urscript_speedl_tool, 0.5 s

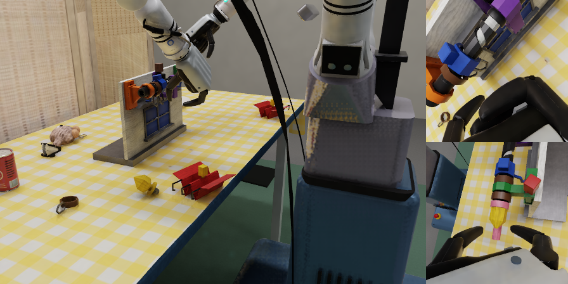R -38 163 1173, 8 81 -58, -95 25 21, 38, tips -7 70 134, -6 130 141, -14 89 85, -32 88 81, -51 93 79. L -84 227 875, -51 84 19, 82 42 38, 32, tips 14 69 134, 15 123 141, 20 86 84, 37 87 77, 55 94 72. Camera 391, 0 35 93, 100 0 0

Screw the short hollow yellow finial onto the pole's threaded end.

speedl(in_tool([0.000, 0.000, 0.000, 0.00, 0.00, 0.00]), a=5) # right
rq_move(150) # right
set_thumb([0.000, 0.000, 0.000]) # right
set_index([0.000, 0.000, 0.000]) # right
set_middle([0.000, 0.000, 0.000]) # right
set_ring([0.000, 0.000, 0.000]) # right
set_little([0.000, 0.000, 0.000]) # right
speedl(in_tool([0.036, 0.007, -0.020, 0.40, 0.19, 0.56]), a=5) # left
rq_move(162) # left
set_thumb([0.000, 0.000, 0.000]) # left
set_index([0.000, 0.000, 0.000]) # left
set_middle([0.000, 0.000, 0.000]) # left
set_ring([0.000, 0.000, 0.000]) # left
set_little([0.000, 0.000, 0.000]) # left
